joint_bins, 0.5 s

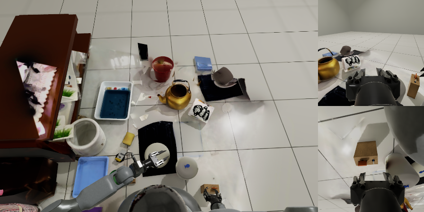R joints -61 6 -56 129 -112 -29 -54, 179 -329 211, 57 -8 -82, 15 99 1, 58. L joints 48 -41 26 -115 -34 9 4, 380 -60 352, 47 -81 -34, -87 -50 0, 35. Camera 66 -1 1542, 48 -2 -88, -4 -100 0

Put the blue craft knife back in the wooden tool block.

129 121 129 136 128 129 127 159 128 128 128 128 128 128 128 95
